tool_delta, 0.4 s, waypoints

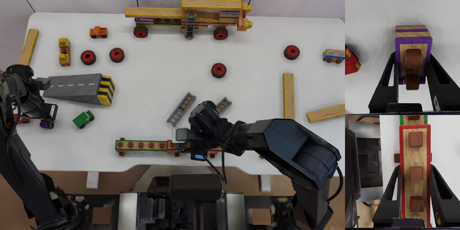R 39 896 204, -57 82 2, 2 -1 100, 31. L -404 933 302, 0 100 0, 100 0 -10, 31. Camera 954, 0 95 32, 100 0 0

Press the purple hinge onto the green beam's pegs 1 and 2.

R485496505504478503469 L500500500500500500469
